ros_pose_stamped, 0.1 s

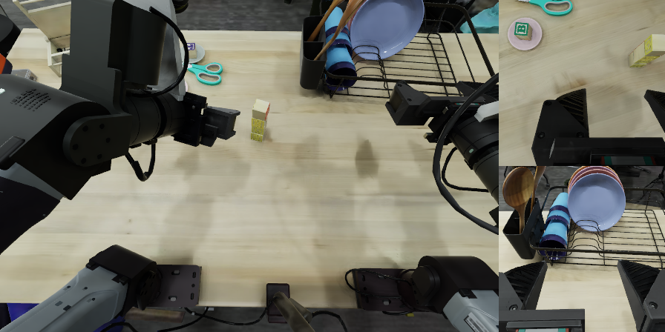R 309 -244 221, 97 1 -25, 1 -100 0, 93. L 281 147 181, 64 -21 -74, -31 -95 0, 79. Camera 20 56 526, 41 1 -91, 2 -100 0
right_pose: {position: {x: 0.3086, y: -0.2442, z: 0.2213}, orientation: {x: -0.792, y: -0.004, z: -0.610, w: 0.006}}
right_gripper: {position: 0.0926}
left_pose: {position: {x: 0.2815, y: 0.1470, z: 0.1813}, orientation: {x: 0.922, y: -0.147, z: 0.353, w: 0.055}}
left_gripper: {position: 0.0793}

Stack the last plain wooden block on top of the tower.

right_pose: {position: {x: 0.3087, y: -0.2442, z: 0.2215}, orientation: {x: -0.792, y: -0.004, z: -0.611, w: 0.005}}
right_gripper: {position: 0.0924}
left_pose: {position: {x: 0.2831, y: 0.1423, z: 0.1928}, orientation: {x: 0.911, y: -0.159, z: 0.374, w: 0.069}}
left_gripper: {position: 0.0798}
